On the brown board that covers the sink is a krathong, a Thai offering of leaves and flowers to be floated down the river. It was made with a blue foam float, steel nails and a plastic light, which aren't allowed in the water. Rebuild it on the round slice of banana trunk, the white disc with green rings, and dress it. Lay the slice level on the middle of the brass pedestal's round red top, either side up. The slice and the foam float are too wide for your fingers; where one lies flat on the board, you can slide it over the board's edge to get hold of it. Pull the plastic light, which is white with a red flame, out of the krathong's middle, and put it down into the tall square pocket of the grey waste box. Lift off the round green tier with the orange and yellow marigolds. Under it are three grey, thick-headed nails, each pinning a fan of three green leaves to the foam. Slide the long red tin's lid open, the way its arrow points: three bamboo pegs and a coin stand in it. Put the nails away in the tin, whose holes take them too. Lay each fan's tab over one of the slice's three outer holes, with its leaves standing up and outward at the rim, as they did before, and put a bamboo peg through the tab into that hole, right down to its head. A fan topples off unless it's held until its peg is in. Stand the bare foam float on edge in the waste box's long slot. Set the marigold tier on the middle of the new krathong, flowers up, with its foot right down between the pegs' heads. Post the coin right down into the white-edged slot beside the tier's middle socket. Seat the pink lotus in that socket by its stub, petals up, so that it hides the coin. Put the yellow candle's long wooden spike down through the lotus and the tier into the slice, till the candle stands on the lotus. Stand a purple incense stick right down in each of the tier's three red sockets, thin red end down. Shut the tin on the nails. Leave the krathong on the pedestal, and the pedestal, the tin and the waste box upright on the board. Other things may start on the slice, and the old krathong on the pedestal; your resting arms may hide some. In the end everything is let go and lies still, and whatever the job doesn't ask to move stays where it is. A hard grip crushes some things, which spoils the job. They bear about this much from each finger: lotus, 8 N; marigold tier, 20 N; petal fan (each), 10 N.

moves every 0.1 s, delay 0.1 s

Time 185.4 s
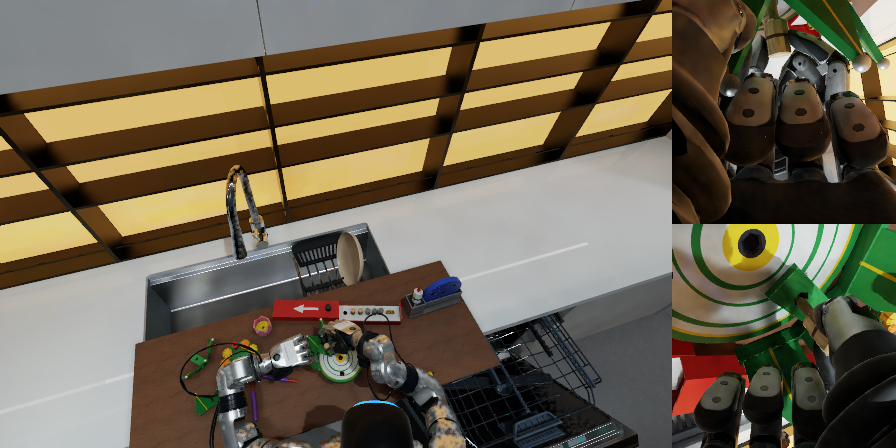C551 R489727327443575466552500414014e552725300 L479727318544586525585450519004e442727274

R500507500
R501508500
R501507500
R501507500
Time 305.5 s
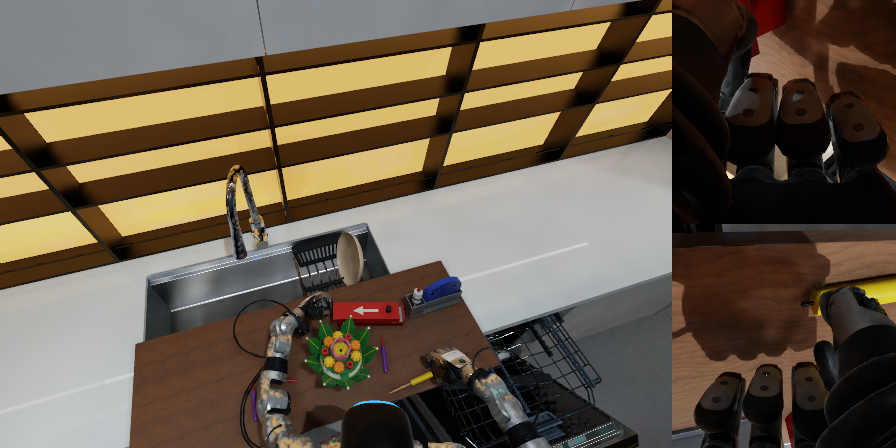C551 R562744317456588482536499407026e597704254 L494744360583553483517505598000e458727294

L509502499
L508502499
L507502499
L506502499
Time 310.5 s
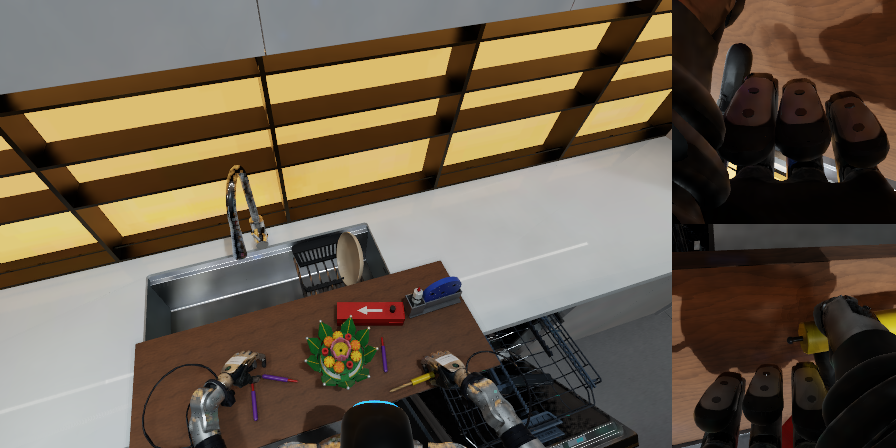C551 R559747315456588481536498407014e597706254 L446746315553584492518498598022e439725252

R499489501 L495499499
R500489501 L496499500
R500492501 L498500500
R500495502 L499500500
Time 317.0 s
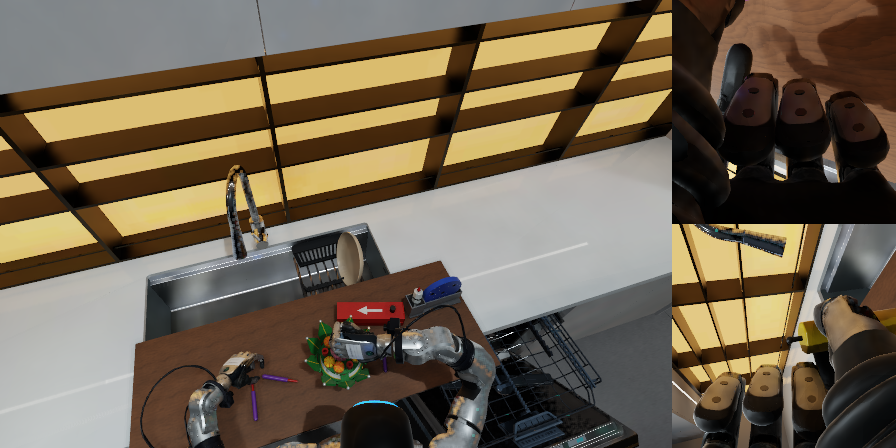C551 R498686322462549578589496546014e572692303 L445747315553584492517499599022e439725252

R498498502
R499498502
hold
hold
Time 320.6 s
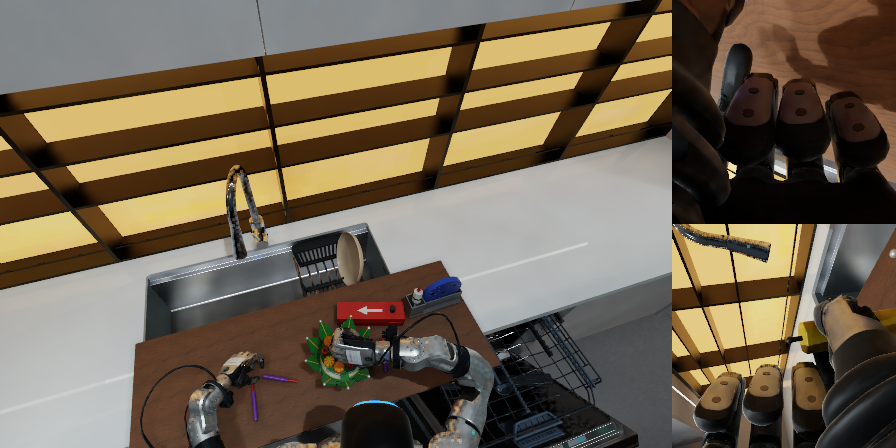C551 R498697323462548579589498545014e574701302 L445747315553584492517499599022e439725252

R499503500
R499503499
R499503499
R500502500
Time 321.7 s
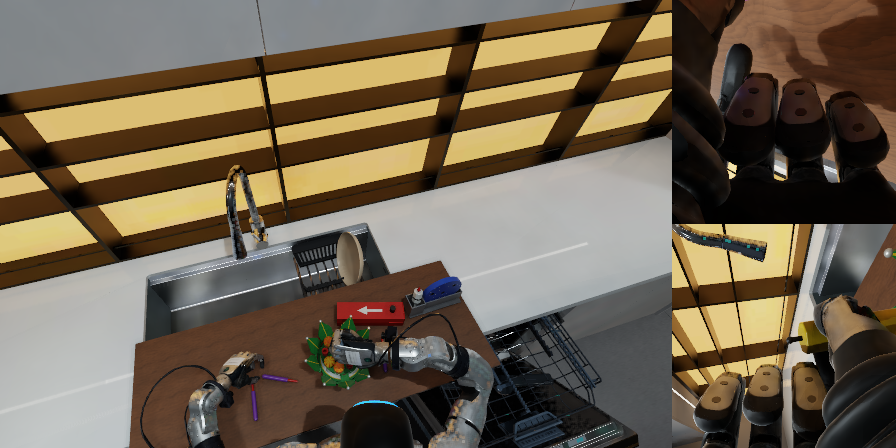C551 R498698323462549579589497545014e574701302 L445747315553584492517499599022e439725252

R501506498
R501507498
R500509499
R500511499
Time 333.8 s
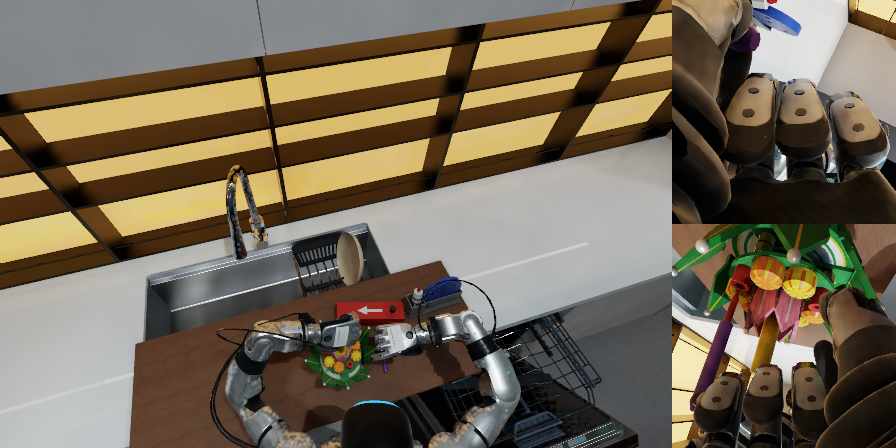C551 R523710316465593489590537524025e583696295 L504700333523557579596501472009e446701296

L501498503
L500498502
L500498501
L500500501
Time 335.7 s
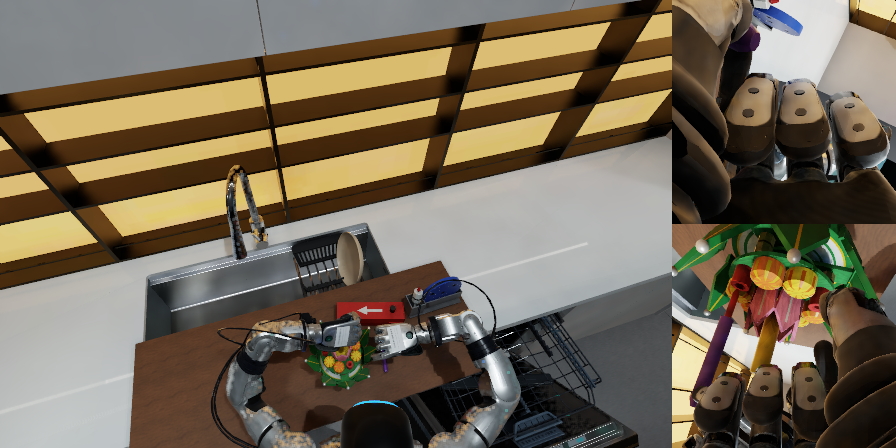C551 R523710316465593489590537524025e583696295 L504701334523557579596501472009e446702296

hold
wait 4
L500501499
L499502499
L500504499
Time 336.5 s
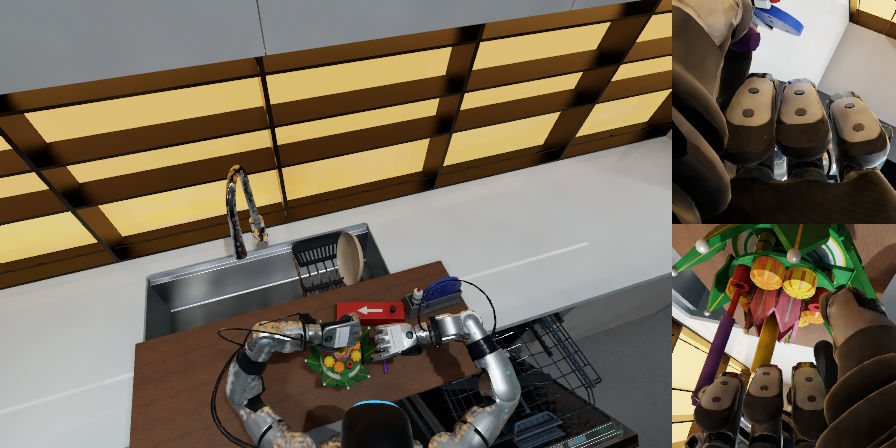C551 R523710316465593489590537524025e583696295 L504701333523557579596501472009e446702296

L500505500
L500506500
L500506501
L501506500
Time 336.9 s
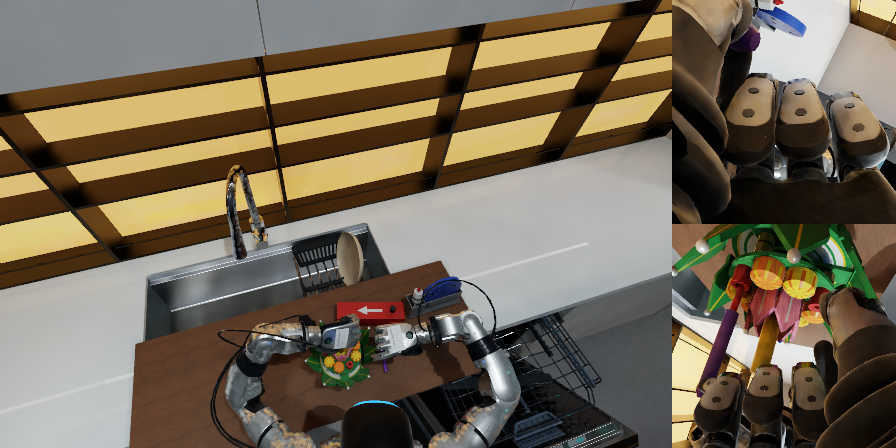C551 R523710316465593489590537524025e583696295 L504703333523557579596500472009e445704295

L501507500
L501506500
L500504500
L500502500
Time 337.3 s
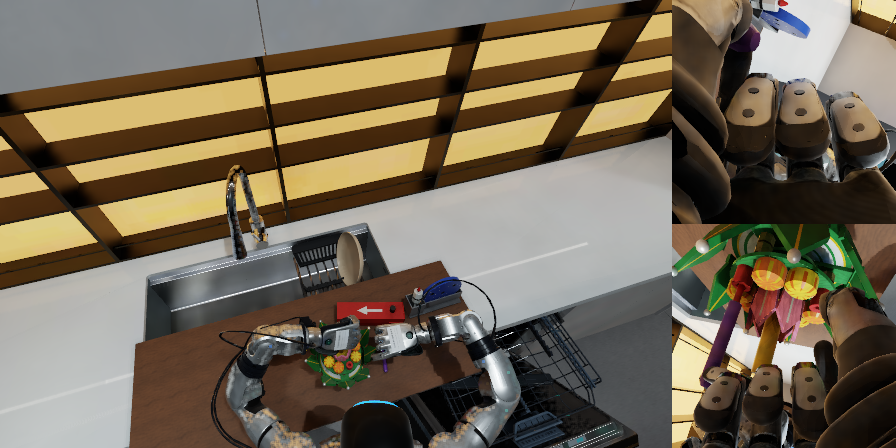C551 R523710316465593489590537524025e583696295 L504705333523557579596500472009e445705295

hold
hold
hold
L500502501500500501514
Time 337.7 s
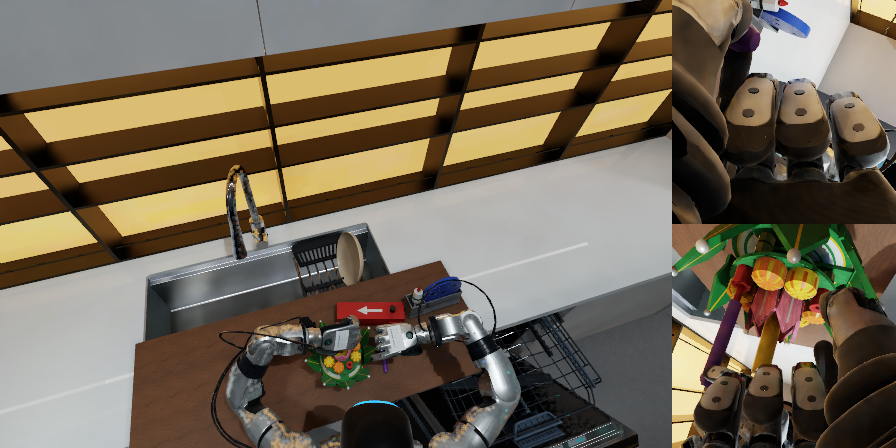C551 R523710316465593489590537524025e583696295 L504705333523557579596500472009e445706295

L501502501
L500501500499500501511
L500500499499500501506
hold
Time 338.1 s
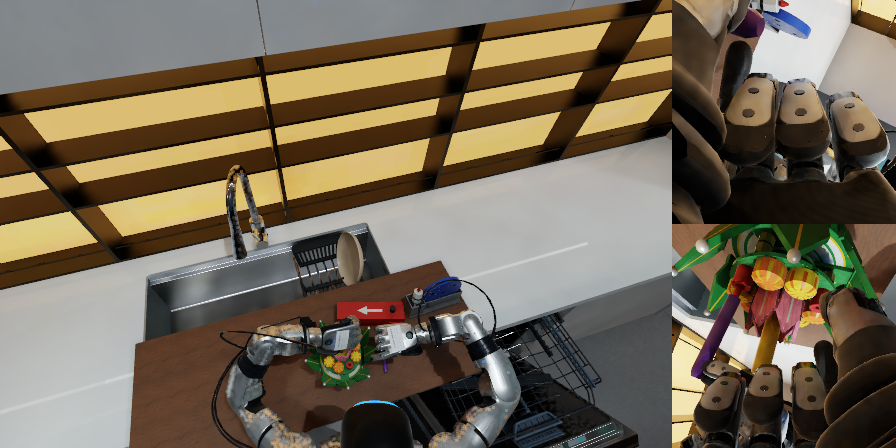C551 R523710316465593489590537524025e583696295 L504705333523557579596501472018e445706295

hold
hold
hold
R504504500501501499500 L499498497
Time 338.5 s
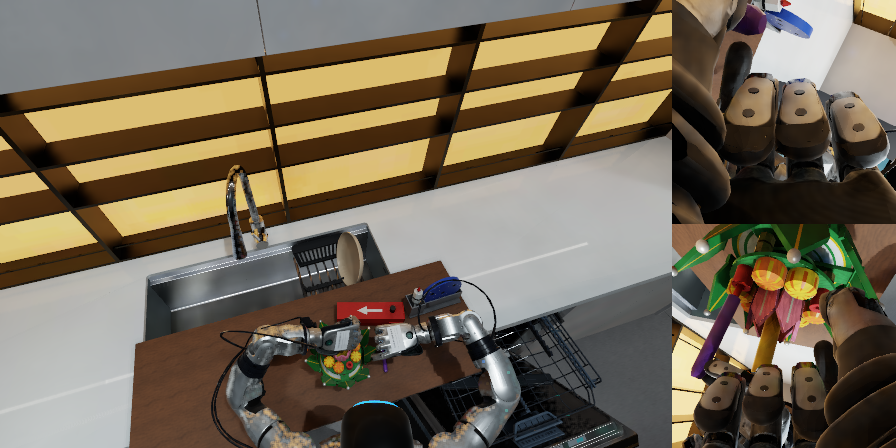C551 R523710316465593489590537524025e584696295 L504705333523557579596501471019e445705295

R509508500501502499500 L498496493
R519517501502504497500 L497491487
R526523501503504495500 L498487483
R530526501504504494500 L499488485
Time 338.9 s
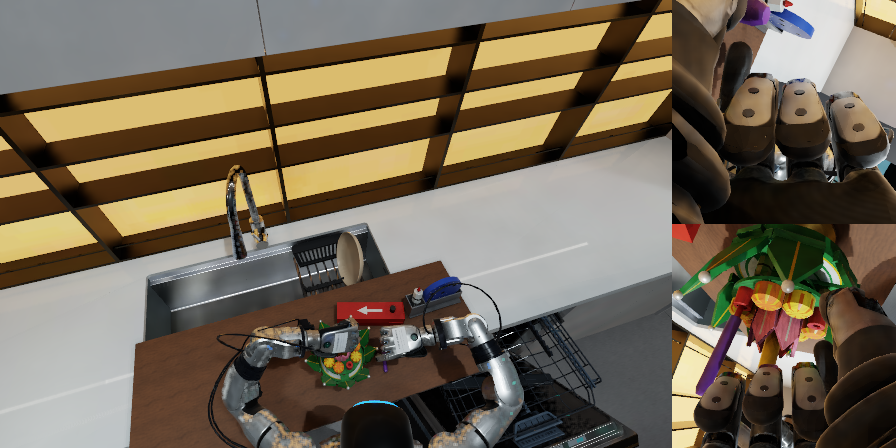C551 R528714317466594491592535520025e586698293 L503703330521558579596502472019e444704293

R531526500505504494500 L500491488
R525520501504504495500 L500494492
R521521503505505494500 L498495497502499496500
R519525505505506493500 L496496501503498494500
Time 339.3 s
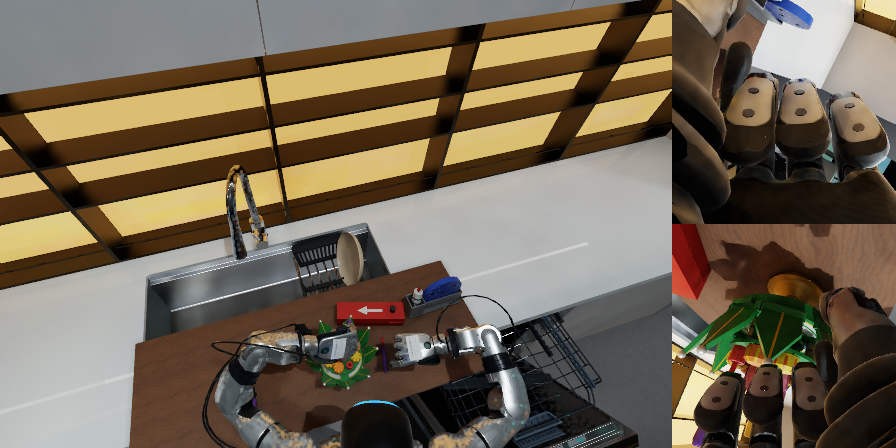C551 R537723316472596495594529516025e589703288 L502701327522558578596502472019e442702291

R509530507505508492500 L491493505507495489500
R496529509506508491500e503507493 L487490508510492486500
R486528511506508491500e501505497 L484488509512491482500
R481530510504507491500 L483485510513490481500
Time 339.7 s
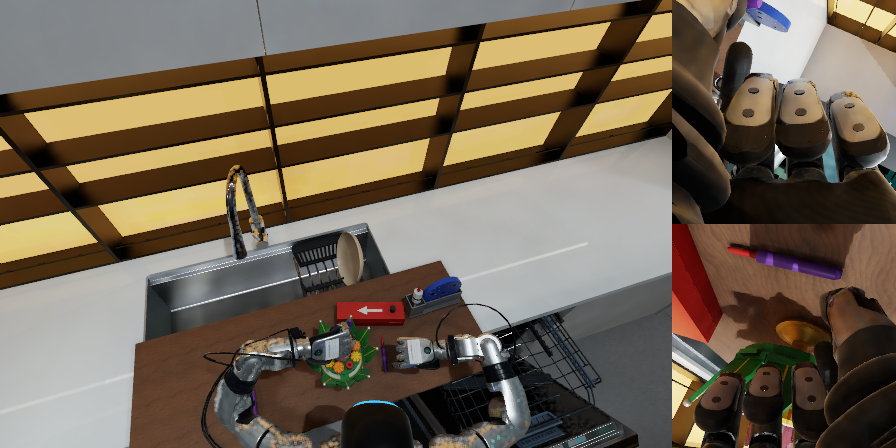C551 R539733319480598502598519508025e590708285 L499700328525551582597490477019e440709287

R482529507502505494500 L481484511514489481500
R486526504502504495500 L480484511514489481500
R492519502501503497500 L480486511514489481500
R495513500 L479487511513488482500
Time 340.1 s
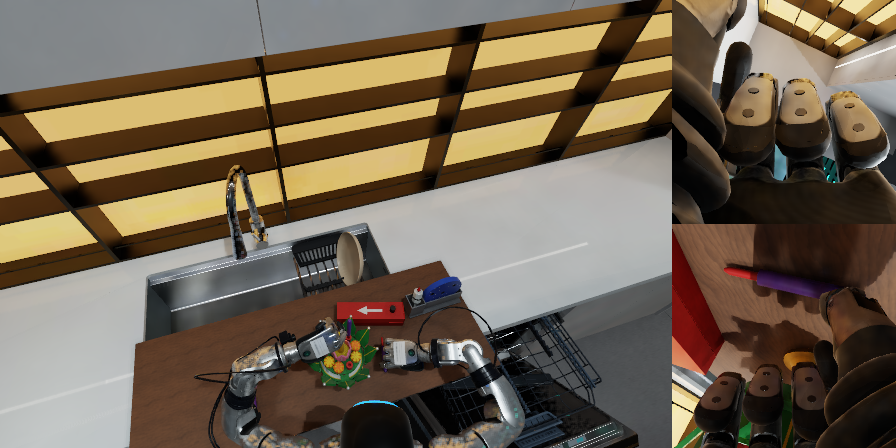C551 R533741322487599506599513502025e589712285 L494697331526534591594468485019e442721282

R498508499 L479489510512488483500
R499505498 L480490509512488483500
R499503498 L481491509512489483500
R499503498 L481492508511489483500
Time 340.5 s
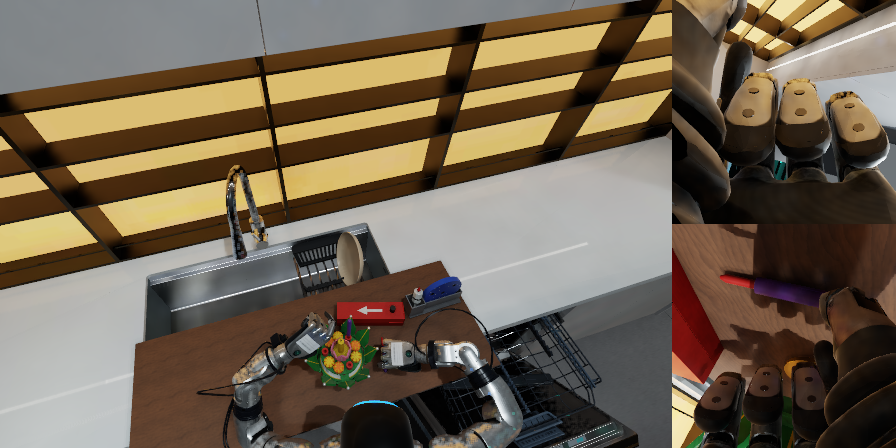C551 R533743322488599507599512501025e588713285 L487693335519516597585448491019e448732278

R499503498 L482500497506492484500
R499503498 L484508486501494485500
R499503499 L488515475495498489500
R499502499 L492516467492502490500
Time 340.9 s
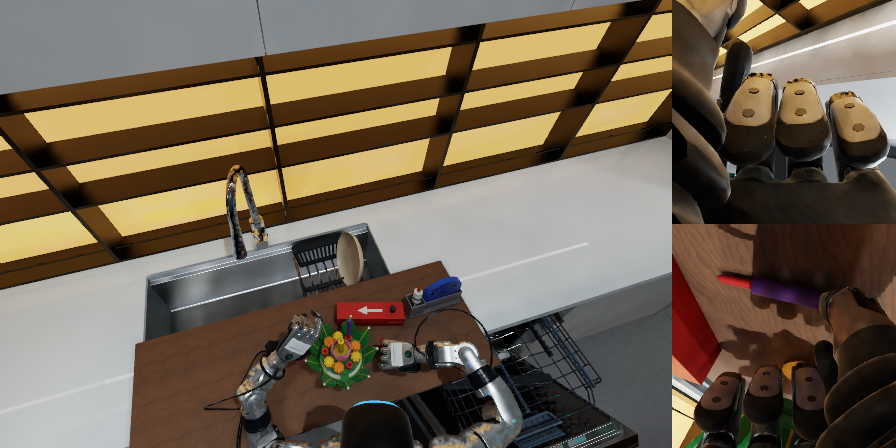C551 R532744322488599507599512502025e588713285 L480695334511509599573432498019e455739271

L495518465491504492500
L497519464490505492500
L497519464490505492500
L497519463490505492500
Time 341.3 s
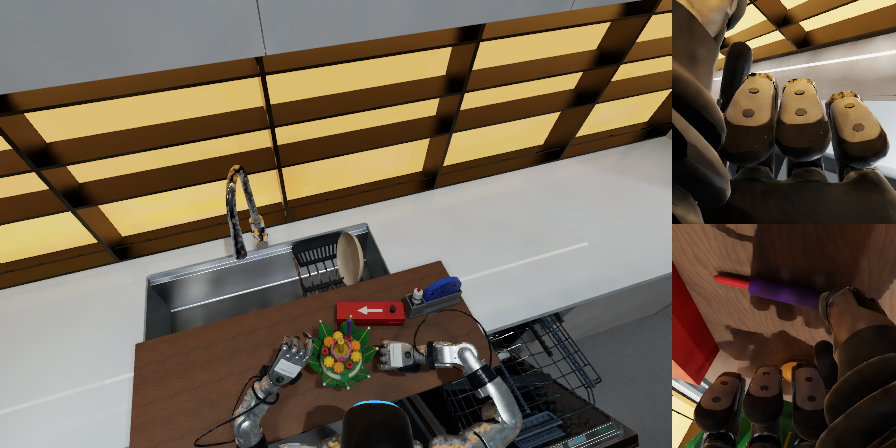C551 R532744321488599507599512502025e588713285 L476703323514521597565425507019e456742256

L500512474494504495500
L500513474494504495505e511497474
L499517470491505493505e514495470
L497523464488505492500
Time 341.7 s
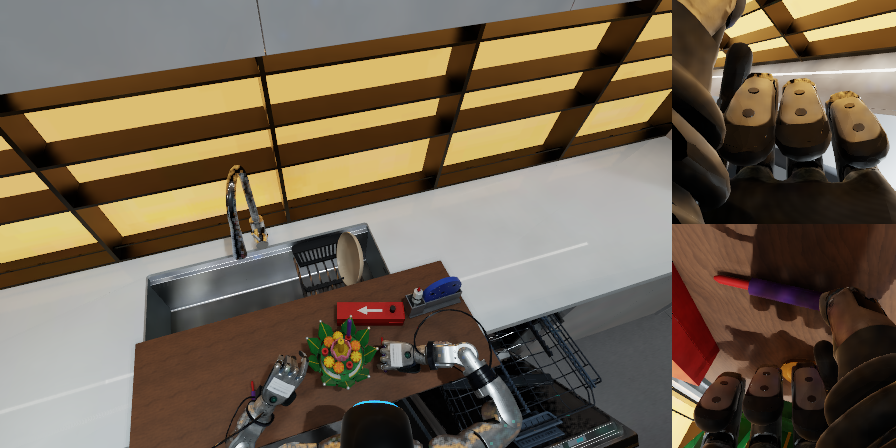C551 R532744321488599507599512502025e588713285 L474708313519529594559420513021e459741244

L499515475492504495500
L499514475492504494500
L497518471490505493500
L495523465488505491500
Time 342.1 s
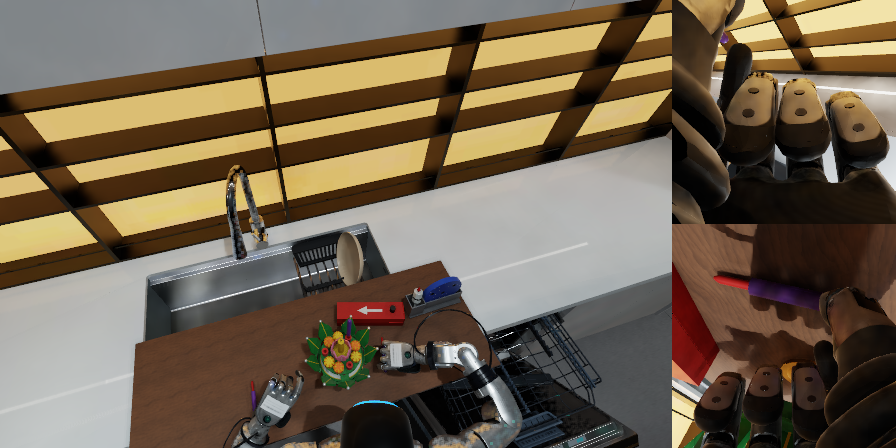C551 R532744321488599507599512502025e588713285 L472715303525538589554418520022e463738235

L497516475492504494500
L495519477489503496500
L492522474485504497500
L493520477486504498500
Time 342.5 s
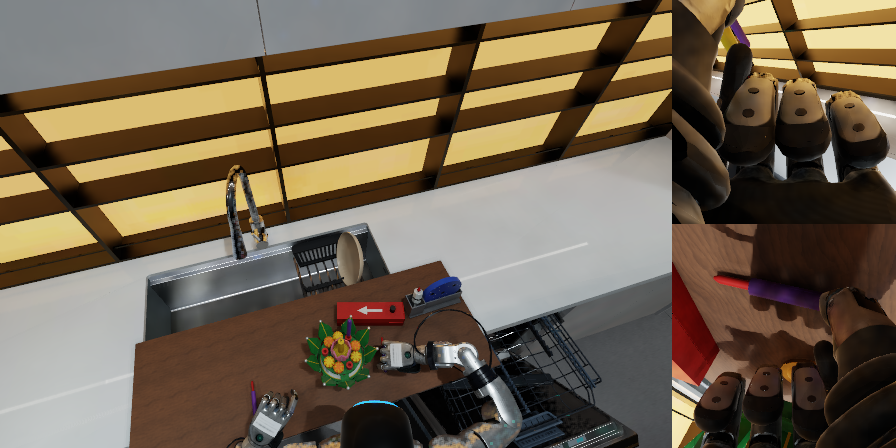C551 R532744321488599507599512502025e588713285 L469721294532546583549417527022e465734229

L491516486486504503500
L488515492484505507500e474471487
L484515495480506511500e466462488
L483515498480505512500
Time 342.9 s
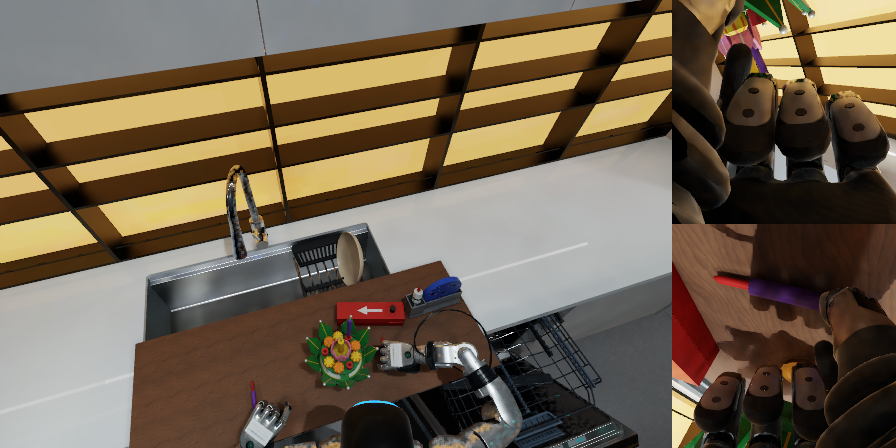C551 R532744321488599507599512502025e588713285 L465727290533562571556426538022e459727226

L482513501482505512500
L482512500482505512500
L481513499481505512500
L481513498481504512500e477463509
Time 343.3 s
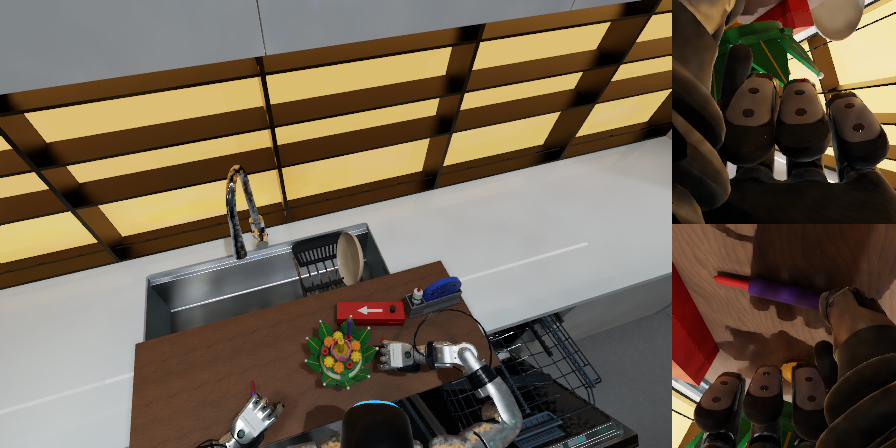C551 R532744321488599507599512502025e588713285 L458732290525581553571447547022e447716227

L481512498481504512500e479463512
L481513500482504513500
L481513500482504513500
L481514499481504513500
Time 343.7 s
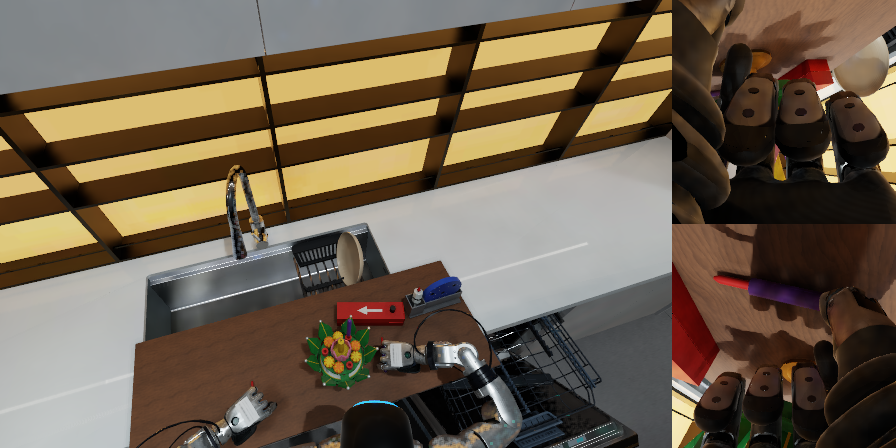C551 R532744321488599507599512502025e588713285 L451736291513594533581471550022e439705233

L482514497482504512500
L485514497485503510500
L488513496489501507500e496482512
L492512496492500504500e498486507
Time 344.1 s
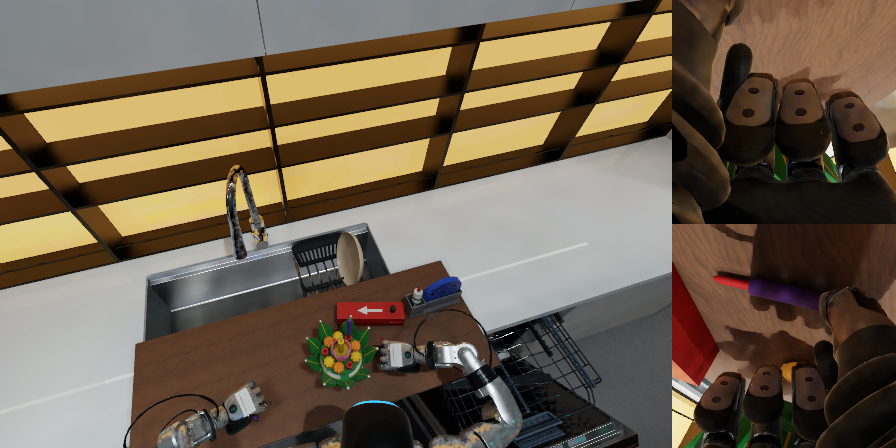C551 R532744321488599507599512502025e588713285 L446739292500599515587492548022e435698240

L495511498496500503500
L496510498498500502500
L496511497497500502500
L497508497497500501500
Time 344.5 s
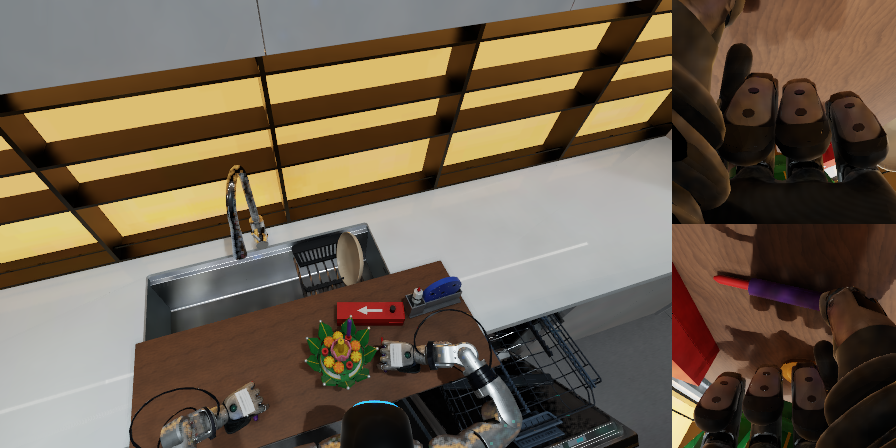C551 R532744321488599507599512502025e588713285 L444742291497599511588498548022e434696242

L498508497
L498509496
L499507497
L499504496
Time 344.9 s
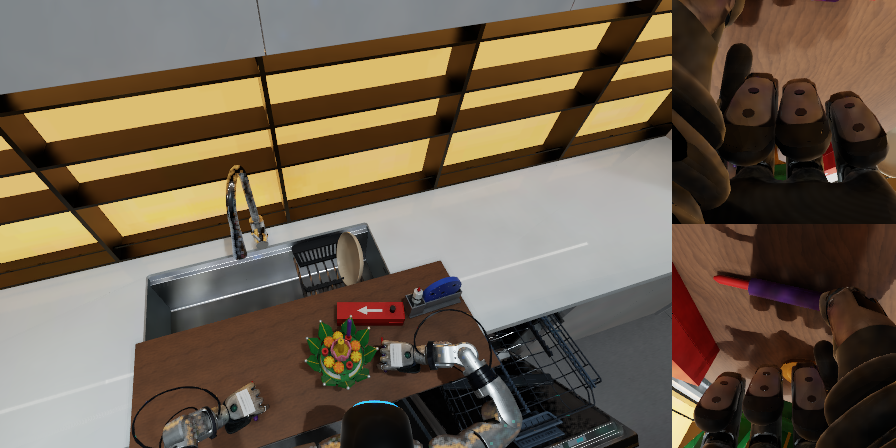C551 R532744321488599507599512502025e588713285 L444745291496599510588499548022e434696243

L499503496
L499502497
L499502497
L499502497
L500502497
L500501498
hold
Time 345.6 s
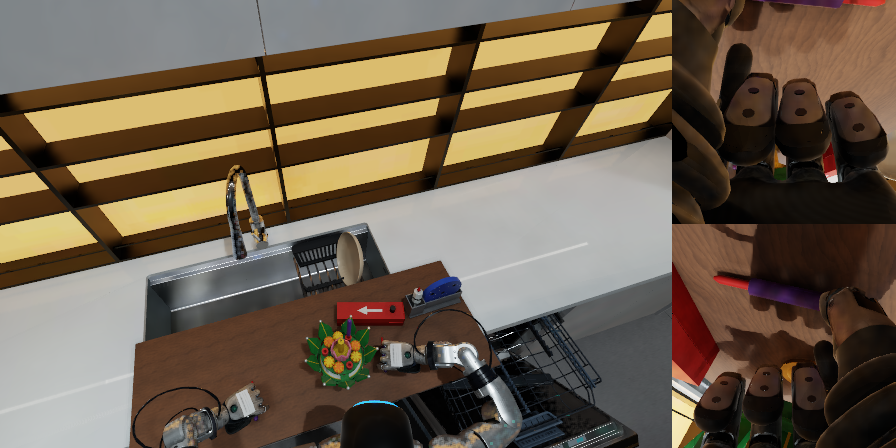C551 R532744321488599507599512502025e588713285 L444745291496599509588499548022e434696243

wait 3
R500502500 L500502500
R499504500 L500505500
R497509500500499499500 L500510500
R495512500 L500513500500499500500
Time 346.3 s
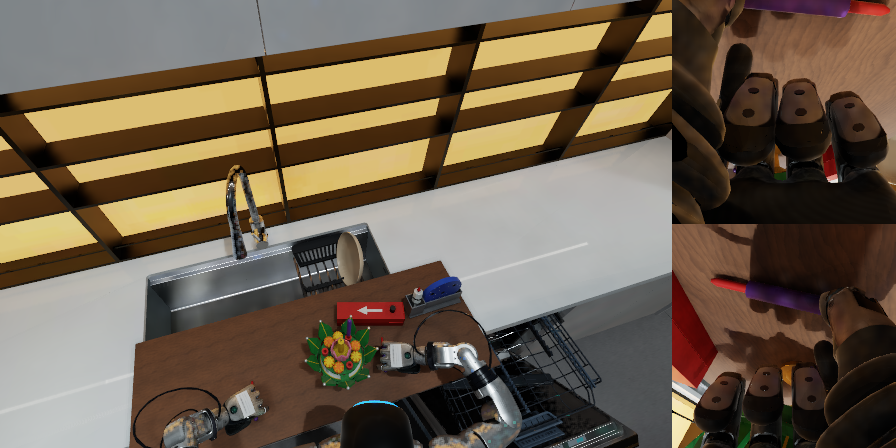C551 R532745321488599507599512502026e588714285 L443746290496600508587500549022e434696243

R495514500500499500491 L500515500500499500494
R496515501500499500491 L500515500500499500494
R497513501500499499492 L500513500500499500494
R498511500 L500510500500499500495
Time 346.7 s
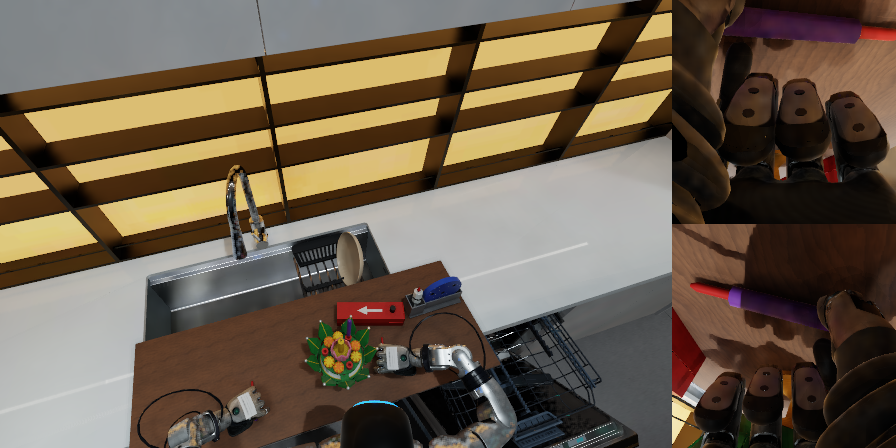C551 R530749321488599507599512504019e587717285 L444751291496600508587500549019e434698243

R500507500 L499506500
R500504501 L499505500
R500504500500500500486 L498505499499500501487
R500504500500500500486 L498504499499500501487
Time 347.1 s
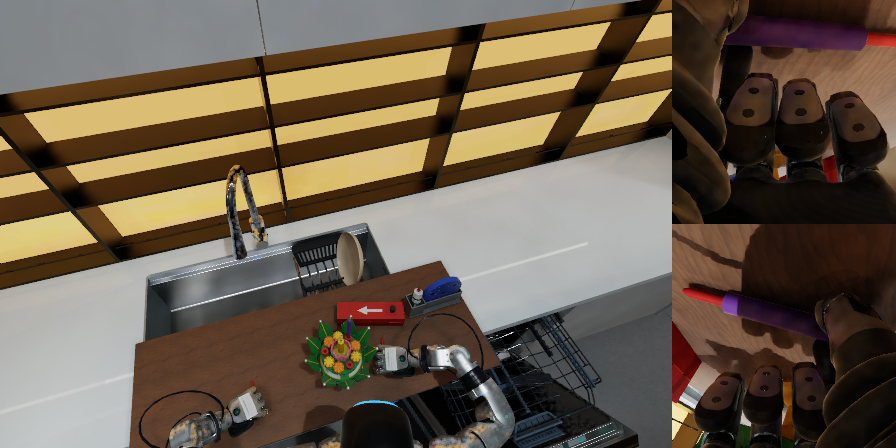C551 R530751321488599507599512504013e586718286 L444752291498600509587498550013e434698243

R500502499500500500493 L498503499499500502492
R500502499500500499493 L498503499499500502492
R500502499499500499493 L498503499499500502492
R500502499 L498503499
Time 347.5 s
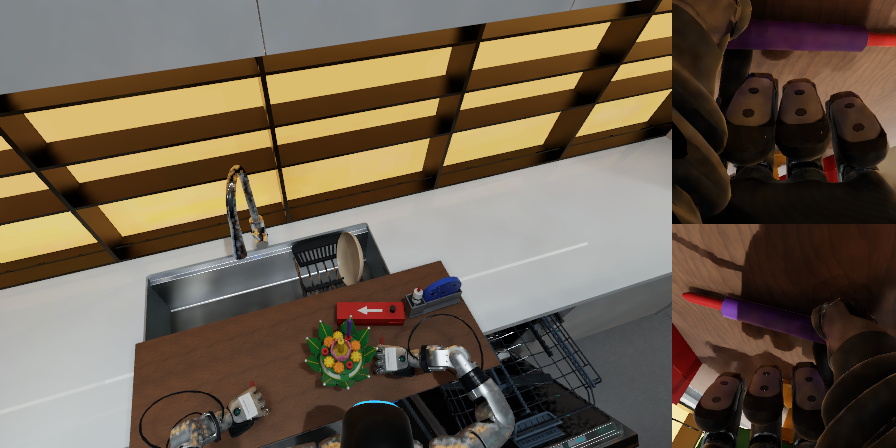C551 R530751321488599507599512504010e586718286 L444753291498600509587497550011e434699243

R500502499 L498503499
L498503499
L498503499
R502498499 L498499499
R503494499 L498495499
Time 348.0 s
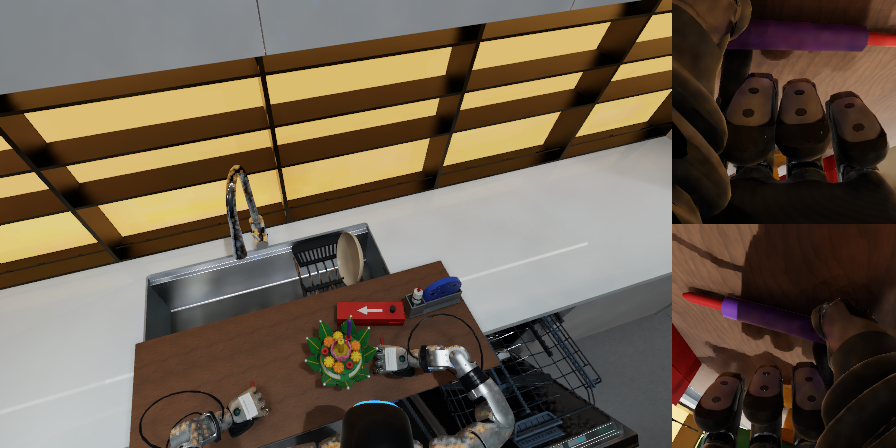C551 R530751321488599507599512504010e586718286 L444753291498600509587497550011e434698243

R505487499 L498487500
R506480499 L500481501
R504479500 L503479503
R502481499 L503482504
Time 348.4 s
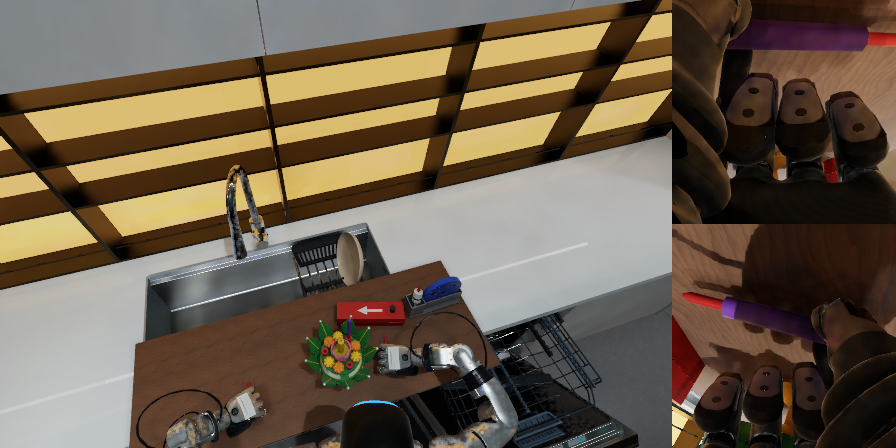C551 R532749321491599506600509504010e587716286 L443749290494600507587501550011e434697243

R500486500 L502488503
R500490501 L502493503
R499493502 L502496502
R499494502 L502497502
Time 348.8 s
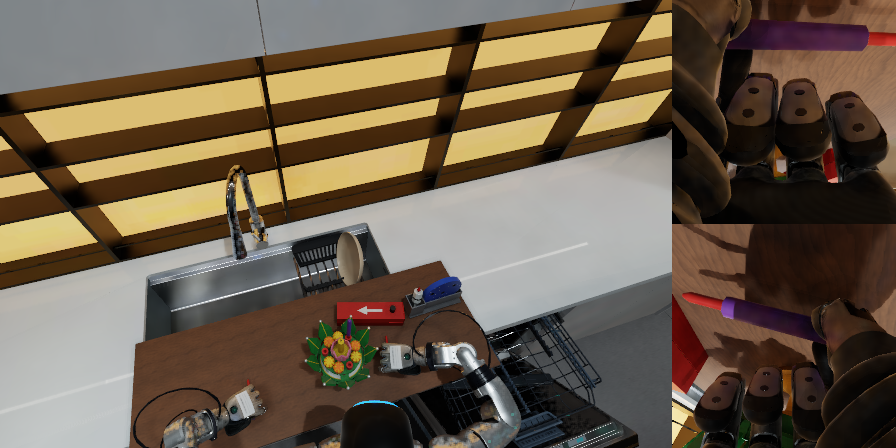C551 R533746320490599505599510504010e588714285 L443747291495600508587501550011e434696242

R499494502 L502497502
R499493502 L502497501
R499494502 L501498501
R499496501
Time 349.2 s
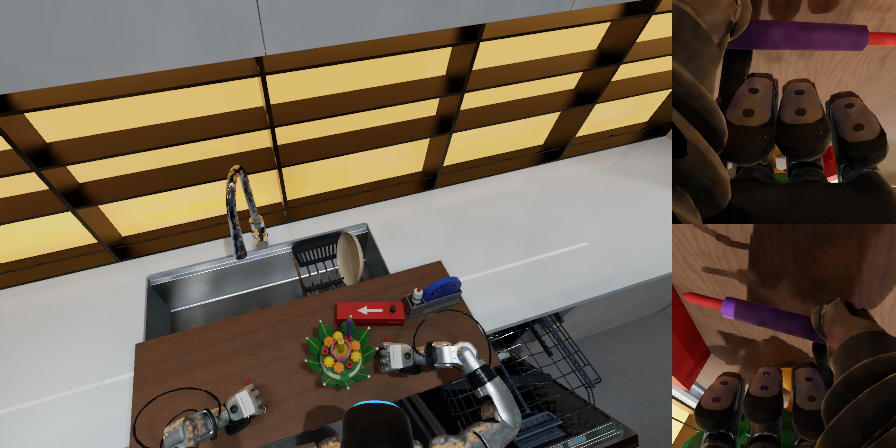C551 R533745321489599506599510504010e588714286 L443746291495600509587500550011e434696242

hold
hold
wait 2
R502495500500502502493
R503490499500504505493
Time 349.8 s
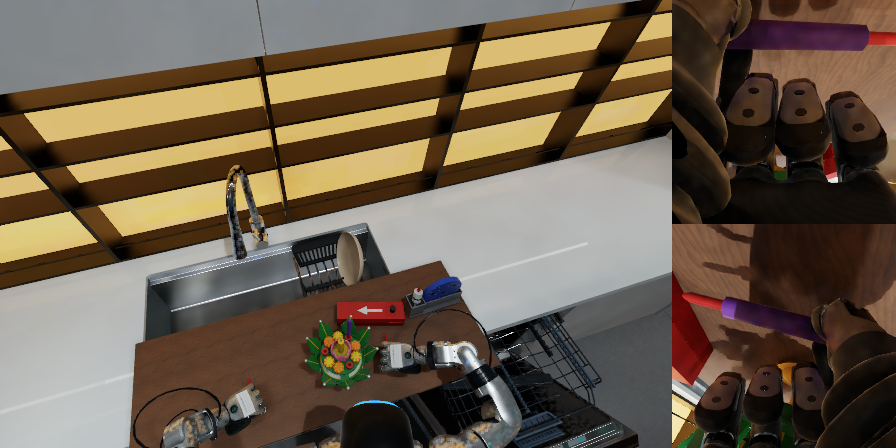C551 R533744321489599506599511504010e588713285 L444746291496600509587499549011e434696242

R505478498499509509493
R507470497499512513493
R508461497499515516493
R507458497499516518493
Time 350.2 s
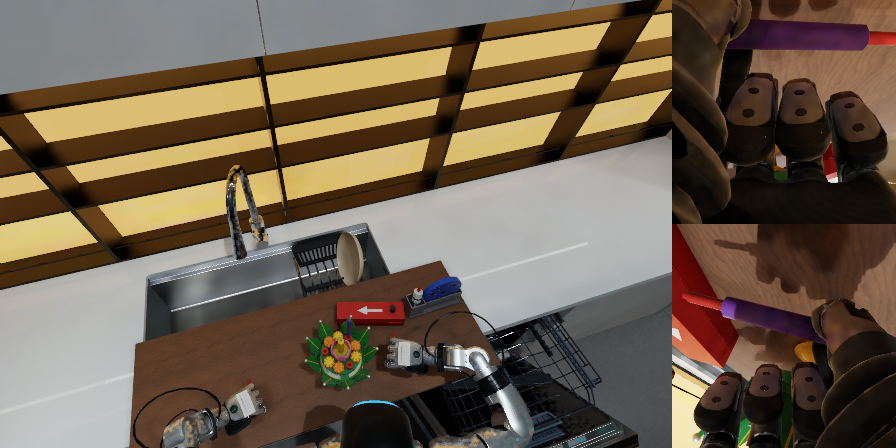C551 R536737320479598507597521492010e592710280 L444746291496600509587499549011e434696242

R502457498497515518493
R497457500495513518493
R489460501490510518493
R484465502486509517493
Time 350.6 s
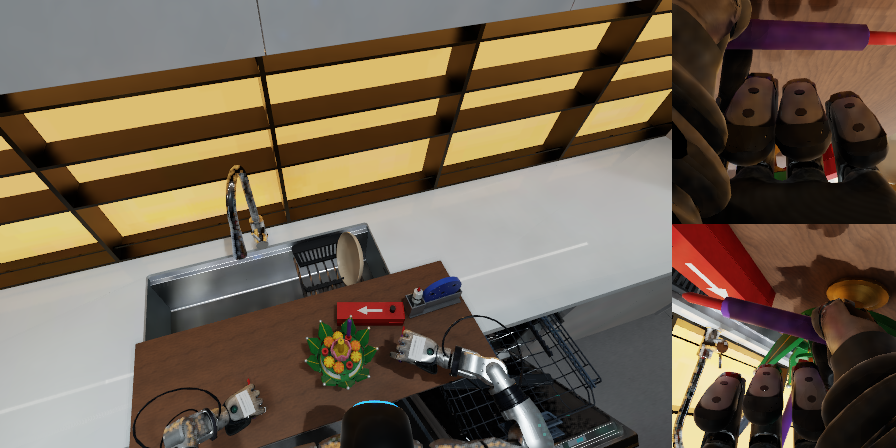C551 R536722320461592509588540474010e596704272 L444746291496600509587499549011e434696242

R480469503483507516493
R479473503480507515493
R478474503479506515493
R478475503479506515493
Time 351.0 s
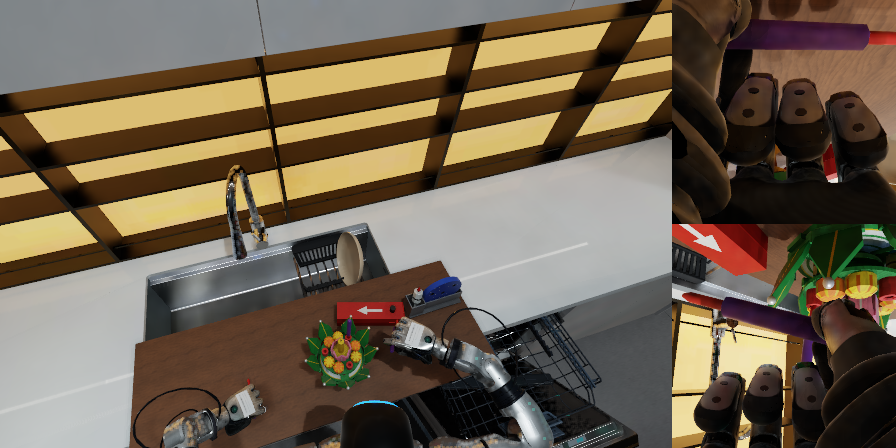C551 R529708321444583498576551460010e595702275 L444746291496600509587499549011e434696242

R478476503479506515493
R479477504479507514493
R481482502478506513493
R482486501477506511493
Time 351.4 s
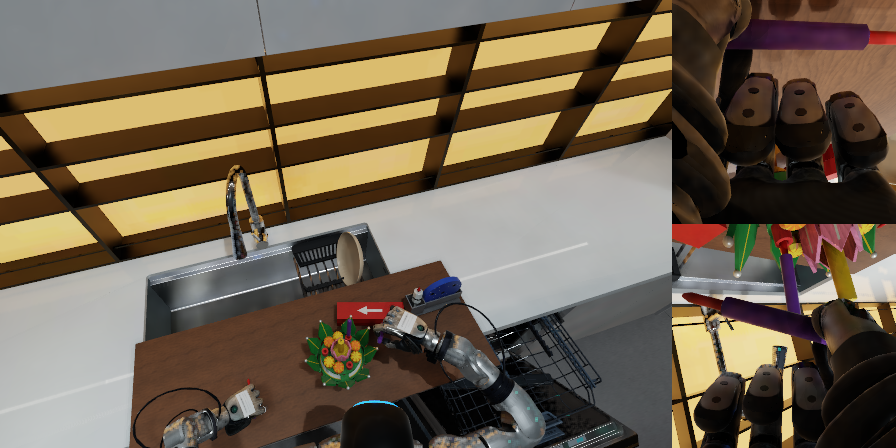C551 R521697322429569486563553444010e593702281 L444746291496600509587499549011e434696242

R485494499477505510493
R486499497476505508493
R488502496476504508493
R488501495477504507493
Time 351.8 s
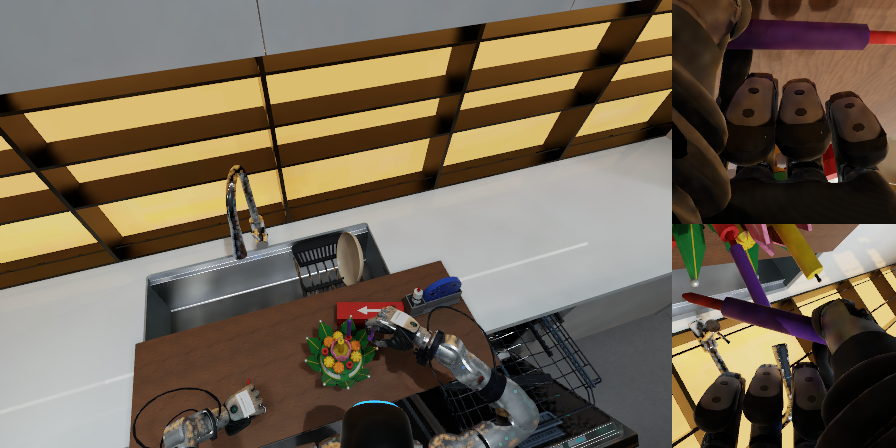C551 R515694321420553473553543427010e591701284 L444746291496600509587499549011e434696242

R488502496477504507493
R487502495477504507493
R487502495476503507493
R488502495476503507493
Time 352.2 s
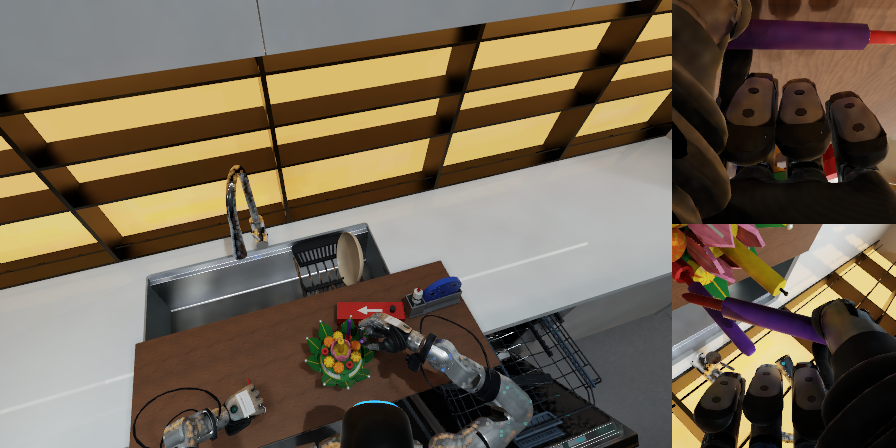C551 R510693319414536464547527416010e589701288 L444746291496600509587499549011e434696242

R488501496477504507493
R488500496478504508493
R490502497481503507493
R492506498484503506493
